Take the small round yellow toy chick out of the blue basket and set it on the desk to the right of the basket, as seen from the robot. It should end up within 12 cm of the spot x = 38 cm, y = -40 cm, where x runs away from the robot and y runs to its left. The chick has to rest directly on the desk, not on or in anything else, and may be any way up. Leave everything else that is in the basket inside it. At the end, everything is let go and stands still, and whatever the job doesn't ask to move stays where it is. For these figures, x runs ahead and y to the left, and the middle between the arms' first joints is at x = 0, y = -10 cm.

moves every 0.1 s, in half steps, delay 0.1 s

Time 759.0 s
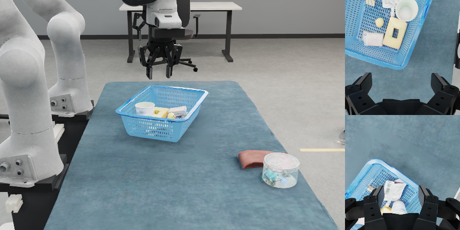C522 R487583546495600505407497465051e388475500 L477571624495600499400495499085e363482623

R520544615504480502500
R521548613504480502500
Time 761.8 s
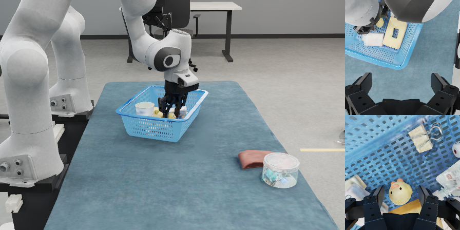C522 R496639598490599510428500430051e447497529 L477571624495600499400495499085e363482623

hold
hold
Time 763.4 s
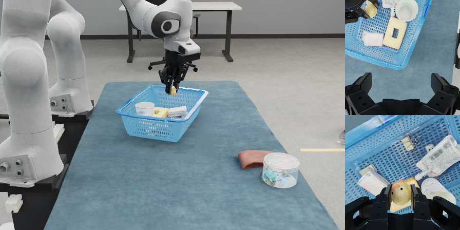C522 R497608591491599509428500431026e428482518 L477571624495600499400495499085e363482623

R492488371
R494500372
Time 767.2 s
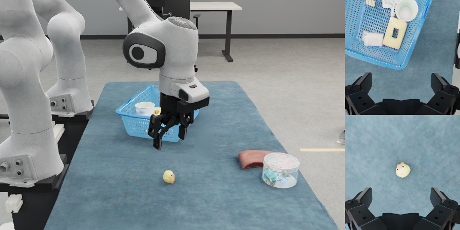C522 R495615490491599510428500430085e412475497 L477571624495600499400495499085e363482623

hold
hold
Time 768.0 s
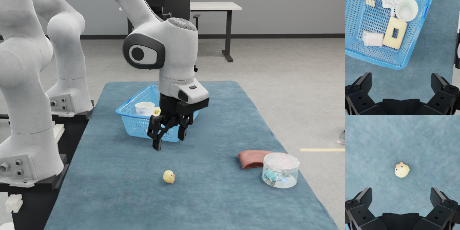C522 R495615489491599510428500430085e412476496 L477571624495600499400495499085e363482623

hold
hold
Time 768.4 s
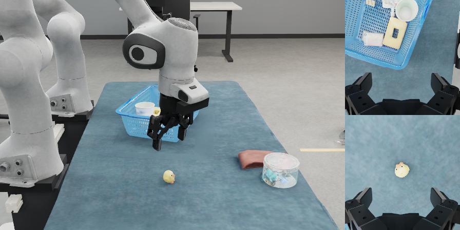C522 R495615489491599510428500430085e412476496 L477571624495600499400495499085e363482623

hold
hold
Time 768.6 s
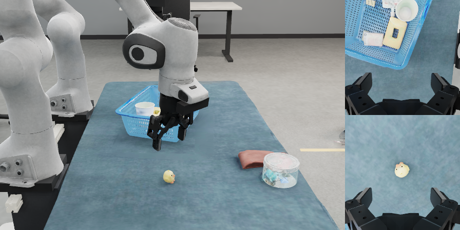C522 R495615489491599510428500430085e412476496 L477571624495600499400495499085e363482623

hold
hold
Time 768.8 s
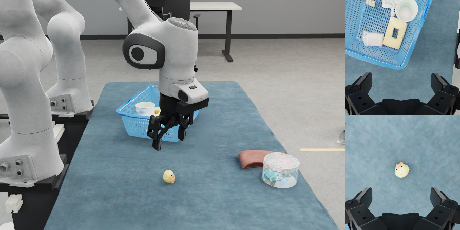C522 R495615489491599510428500430085e412476496 L477571624495600499400495499085e363482623

done
